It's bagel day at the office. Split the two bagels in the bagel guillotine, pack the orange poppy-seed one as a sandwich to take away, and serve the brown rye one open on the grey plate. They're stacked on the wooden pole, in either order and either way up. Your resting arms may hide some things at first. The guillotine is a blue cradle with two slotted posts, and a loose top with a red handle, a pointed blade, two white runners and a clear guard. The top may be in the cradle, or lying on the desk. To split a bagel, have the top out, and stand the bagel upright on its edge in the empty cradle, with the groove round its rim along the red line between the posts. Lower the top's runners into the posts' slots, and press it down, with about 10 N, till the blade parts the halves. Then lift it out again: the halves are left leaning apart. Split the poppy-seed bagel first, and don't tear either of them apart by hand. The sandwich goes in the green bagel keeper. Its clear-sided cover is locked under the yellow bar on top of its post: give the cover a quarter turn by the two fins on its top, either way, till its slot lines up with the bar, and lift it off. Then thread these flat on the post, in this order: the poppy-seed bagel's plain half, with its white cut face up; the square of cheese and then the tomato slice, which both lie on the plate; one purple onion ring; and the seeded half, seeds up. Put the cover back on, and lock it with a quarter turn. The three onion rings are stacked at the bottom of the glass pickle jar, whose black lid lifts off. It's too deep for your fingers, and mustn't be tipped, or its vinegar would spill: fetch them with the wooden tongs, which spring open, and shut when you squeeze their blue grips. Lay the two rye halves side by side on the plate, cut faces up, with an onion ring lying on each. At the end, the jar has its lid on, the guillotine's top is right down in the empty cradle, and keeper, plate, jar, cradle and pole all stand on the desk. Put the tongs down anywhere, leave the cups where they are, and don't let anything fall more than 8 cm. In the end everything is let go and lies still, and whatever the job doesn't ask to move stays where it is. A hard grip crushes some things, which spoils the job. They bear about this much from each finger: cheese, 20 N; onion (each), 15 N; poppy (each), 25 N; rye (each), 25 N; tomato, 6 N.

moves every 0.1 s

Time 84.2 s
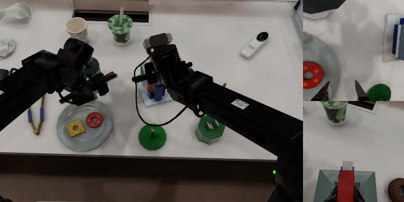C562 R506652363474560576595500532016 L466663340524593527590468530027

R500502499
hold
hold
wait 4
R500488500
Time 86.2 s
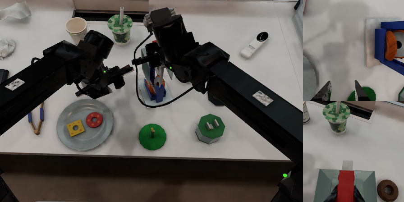C562 R507632363475564573594499533016 L478660345526593526590467529027

R516482517504500502490 L530492512
R524488524504500502490 L530494512
R530492529503500502490 L531494512
R529494530504500502490 L528502512
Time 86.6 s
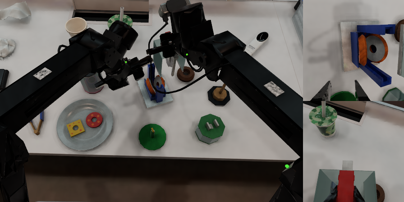C562 R517631370475564573595500533016 L491658351526593526590467529027

R526496529504499502490 L525511512
R525498529505499501490 L523517513
R514494520505499502490 L514510509
R514494520505498502490 L504502504
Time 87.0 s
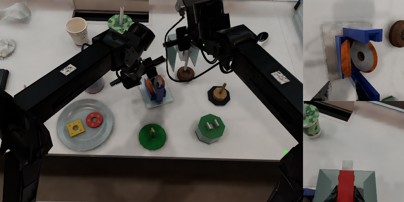C562 R527635378476565572595499532016 L499664354525594525590468530027

R518496524506498502490 L498497502
R525501529505498502490 L498497501
R520497522505500501490 L498497501
R516497521505499501490 L498497501
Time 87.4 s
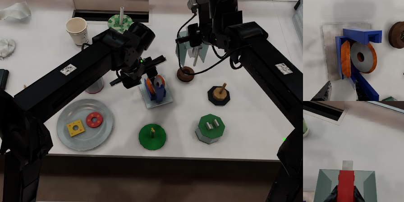C562 R535639384475565572595500533016 L499663355524594526590468530027

R516497524506498502490 L498498501
R522503528505498502490 L499498501
R519499521505500501490
R516499520506500501490
